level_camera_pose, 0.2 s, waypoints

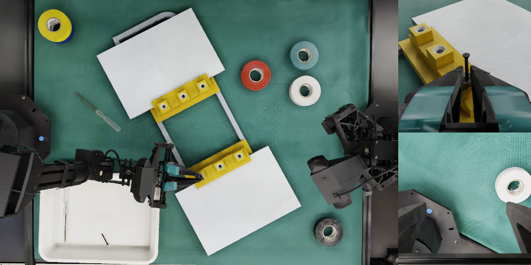R 286 665 -36, -6 100 -1, -55 -2 84, 70. L 7 823 -125, 97 21 -12, -12 0 -99, 6. Camera 884, 2 100 -2, 100 -2 0
R572666241494600499445498584070 L502706219597521488488500401006

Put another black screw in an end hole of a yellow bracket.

R572666241495600499445498584070 L502706219597521488488500401014
